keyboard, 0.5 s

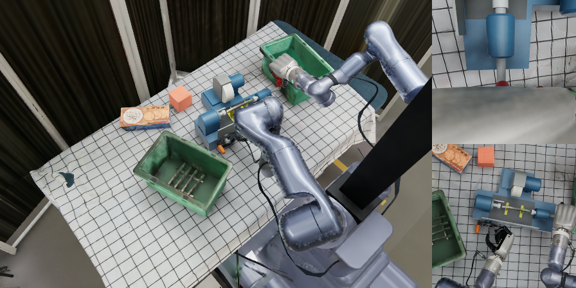R 253 920 863, -5 100 8, -48 -9 87, 23, tips -12 95 116, -28 116 142, -27 72 89, -41 85 76, -54 84 63. L 81 956 636, -72 69 4, 38 36 85, 31, tips 1 97 115, 18 125 136, 22 85 85, 38 88 75, 62 88 84. Camera 1081, 0 85 53, 100 0 0

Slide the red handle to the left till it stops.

R> a8 s5 x15 L> a16 f31 s18 k9 e14 j11 z9 index 0 1 0
